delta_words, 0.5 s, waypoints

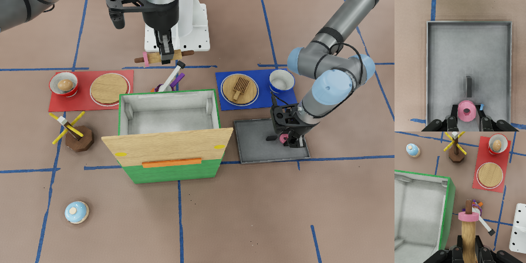R -59 503 436, -1 100 0, -22 -1 97, 24. L 342 794 344, 0 100 0, -10 0 100, 36. Camera 810, 4 91 41, 100 -4 0

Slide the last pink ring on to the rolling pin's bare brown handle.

R tipaway 0 close 24 L left 8 up 74 away 8 tipnear 2 ccw 1 tipleft 9 close 36
